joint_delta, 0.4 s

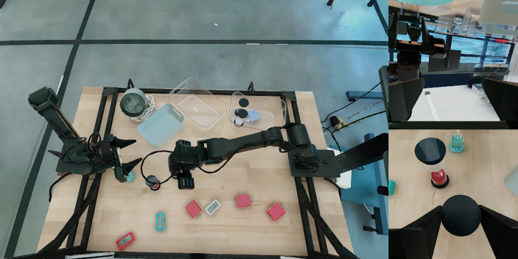R joints 8 125 97 -24 0 0, -58 98 97, -6 61 -79, 99 10 0, 46. L joints -50 31 2 16 -75 -20, -10 241 175, 40 -91 -5, 90 41 -14, 80. Camera -264 23 935, 41 0 -91, 2 -100 1

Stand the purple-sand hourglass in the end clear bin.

R500499498502500498455
